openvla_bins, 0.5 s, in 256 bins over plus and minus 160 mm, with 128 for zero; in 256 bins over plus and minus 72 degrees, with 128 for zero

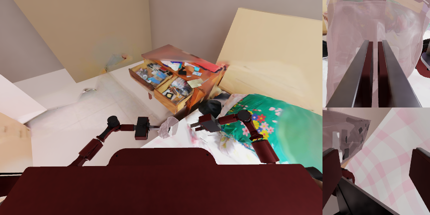R 230 139 755, -73 33 59, 67 50 54, 55. L -22 141 754, 100 1 1, 0 73 -69, 3. Base. Camera 938, 0 -63 -78

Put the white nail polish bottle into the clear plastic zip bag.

128 128 128 128 128 128 152 128 128 128 128 128 128 0 108 128 126
